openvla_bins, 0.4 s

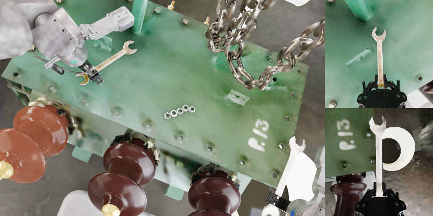R 277 226 836, -1 10 100, 87 49 -4, 16. L -180 -95 886, 6 15 99, 63 76 -16, 15. Camera 849, 14 -31 -94

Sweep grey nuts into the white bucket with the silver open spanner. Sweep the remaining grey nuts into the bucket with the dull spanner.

128 127 128 129 128 128 0 128 129 130 128 128 128 0
